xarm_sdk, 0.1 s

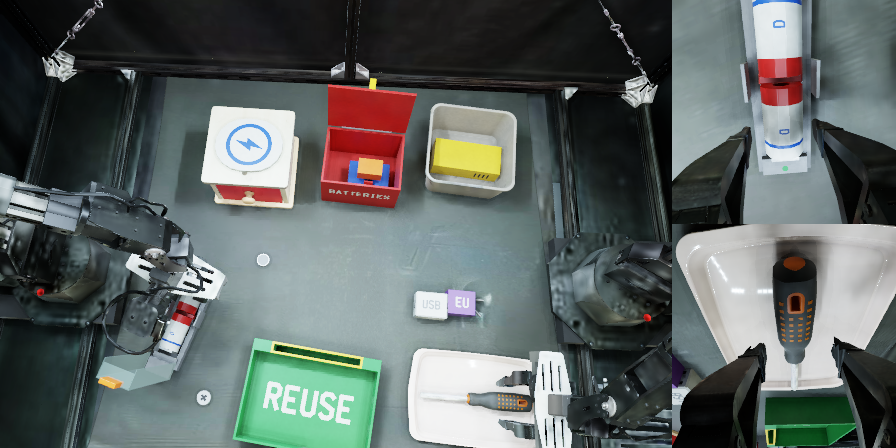R -195 -274 46, 1 34 -94, -100 4 1, 49. L -35 254 45, -16 5 -99, 31 95 0, 46. Camera -182 12 923, 30 0 -95, 4 -100 1
right.set_servo_cartesian([-195.2, -274.2, 46.4, 179.6, 19.9, -92.6])
right.set_gripper_position(580)
left.set_servo_cartesian([-35.1, 254.3, 45.3, -180.0, -9.8, 162.2])
left.set_gripper_position(542)

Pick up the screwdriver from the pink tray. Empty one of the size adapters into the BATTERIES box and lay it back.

right.set_servo_cartesian([-193.4, -273.3, 36.6, 179.9, 19.9, -92.4])
right.set_gripper_position(575)
left.set_servo_cartesian([-35.0, 256.4, 34.5, -180.2, -10.1, 162.2])
left.set_gripper_position(549)
